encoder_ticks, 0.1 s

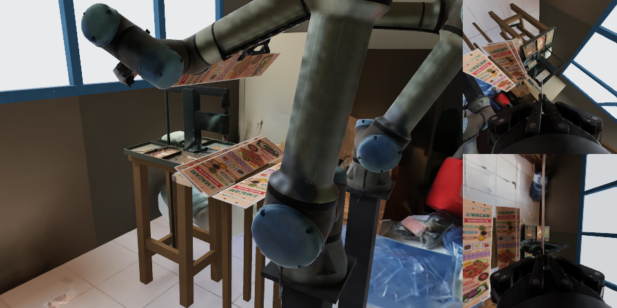R joints 106 -118 115 -129 -102 104, 399 -84 399, 69 -2 -73, 73 -2 69, 3. L joints 94 -99 121 -141 -159 107, 440 199 363, 25 -91 -32, 72 -4 69, 3. Camera -206 924 421, 52 -81 -29, -84 -54 0
3253,701,3357,585,887,3228,3,3122,926,3425,441,243,3268,3

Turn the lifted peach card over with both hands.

3275,692,3403,484,851,3229,0,3125,941,3434,349,236,3264,0
